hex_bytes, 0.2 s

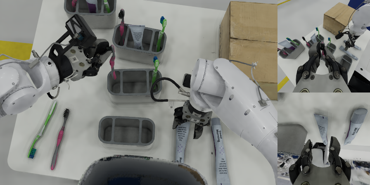R 129 1207 231, -16 94 -31, 97 9 -22, 54. L -78 985 377, 78 41 47, 55 -9 -83, 9. Camera 1283, 0 96 27, 100 0 0

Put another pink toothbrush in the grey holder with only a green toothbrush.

80880782B8008008007FF7B77F6829803801804FFF
